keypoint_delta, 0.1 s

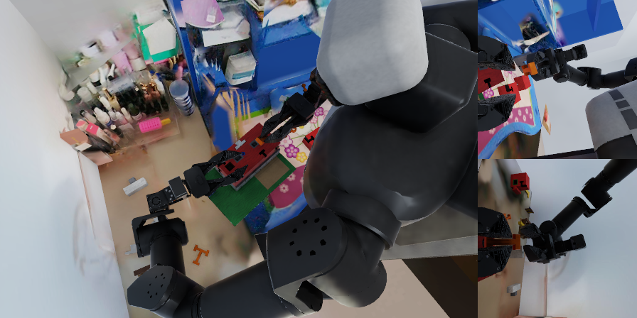R 74 795 354, -76 5 -64, -64 4 76, 9. L 8 803 288, 88 4 47, 45 22 -86, 32. Camera 1000, 0 94 34, 100 0 0

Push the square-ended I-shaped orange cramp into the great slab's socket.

R498495487508486494516484479 L512520471489452530467464529
